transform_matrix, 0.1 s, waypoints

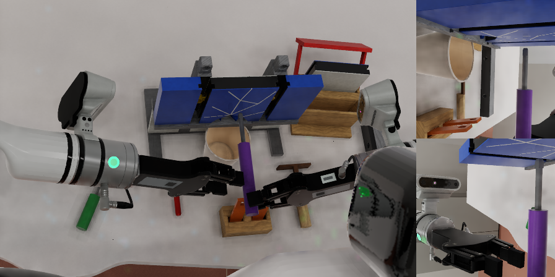R 200 -11 163, -12 92 -38, 2 -38 -92, 16. L 221 35 178, -1 -93 -38, 2 -38 93, 32. Camera -2 201 860, 38 -20 -90, -8 -98 18
right matrix: 0.993 0.016 -0.116 0.200 0.114 -0.381 0.918 -0.011 -0.029 -0.925 -0.380 0.163; gripper: 0.016
left matrix: 1.000 0.018 -0.015 0.221 -0.007 -0.379 -0.926 0.035 -0.023 0.925 -0.378 0.178; gripper: 0.032

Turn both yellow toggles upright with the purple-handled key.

right matrix: 0.993 0.012 -0.120 0.199 0.116 -0.370 0.922 -0.011 -0.034 -0.929 -0.369 0.163; gripper: 0.000
left matrix: 1.000 0.020 -0.015 0.222 -0.006 -0.377 -0.926 0.024 -0.024 0.926 -0.377 0.173
